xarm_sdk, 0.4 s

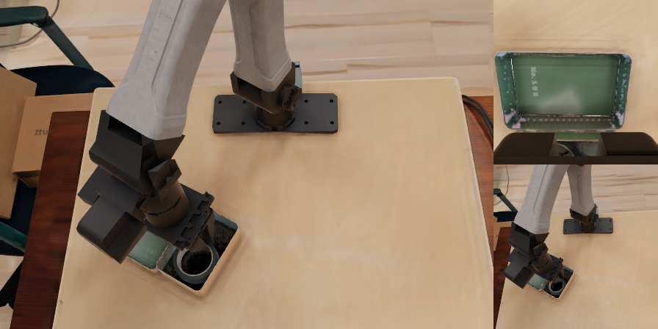R 225 -90 28, -1 -1 -100, -89 45 0, 8. Camera 446 43 745, -43 -10 -90, -5 99 -9
arm.set_servo_cartesian([225.3, -90.4, 28.0, 179.8, -0.9, -116.7])
arm.set_gripper_position(92)

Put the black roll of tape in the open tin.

arm.set_servo_cartesian([222.9, -85.7, 24.8, 179.0, 0.5, -116.4])
arm.set_gripper_position(0)
